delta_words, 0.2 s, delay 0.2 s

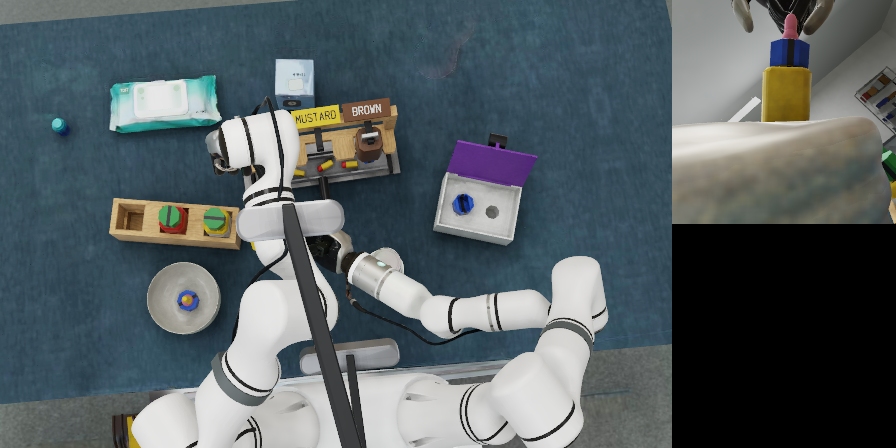R -108 1356 233, -79 -60 9, -36 59 72, 44, tips -19 92 124, -34 134 145, -32 81 87, -42 81 67, -56 83 54. L -108 1262 299, 42 73 -54, -31 67 67, 54, tips -2 88 128, 12 138 147, 18 80 84, 35 78 77, 50 82 63. Camera 1569, 0 98 19, 100 0 0

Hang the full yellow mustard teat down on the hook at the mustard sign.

R left 1 up 17 near 2 tipnear 17 cw 3 tipleft 1 close 44i500500500 L left 18 up 14 away 7 tipnear 1 open 6t500500500i500500500
